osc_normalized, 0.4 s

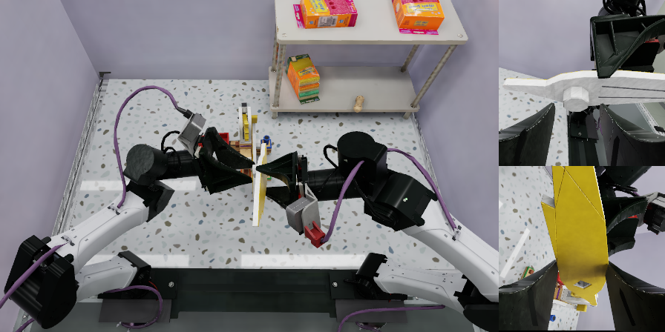R 134 -15 367, 1 97 -24, 47 21 86, 50. L 166 17 346, -2 -97 25, -91 12 39, 50. Camera -170 15 961, 49 0 -87, 0 -100 1

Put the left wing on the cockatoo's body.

[0.000, 0.000, 0.000, 0.000, 0.000, 0.000, 0.78, -0.001, -0.057, 0.017, 0.000, 0.000, 0.000, -0.15]
